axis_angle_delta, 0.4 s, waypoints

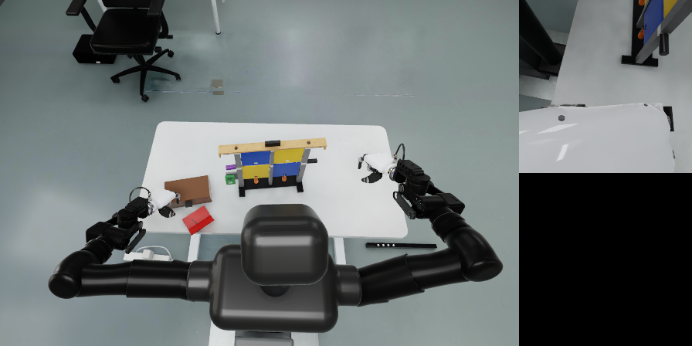R 400 -324 278, -3 50 -87, 98 18 7, 39, tips -54 108 197, -55 182 186, -64 128 153, -84 130 144, -104 131 134. L 302 382 133, -10 -45 -89, 99 -17 -3, 39, tips 39 121 193, 43 185 194, 56 130 159, 76 134 150, 96 137 141. Camera -93 30 1190, 47 2 -88, 3 -100 -1

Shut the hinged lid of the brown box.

right position: 0.0 0.0 0.0; gripper: 4.2; thumb: 0.0 0.0 0.0
left position: -1.9 2.0 5.3; rotation: -0.36 -0.60 0.71 2.9; gripper: 3.6; thumb: 0.0 0.0 0.0; index: 0.0 0.0 0.0
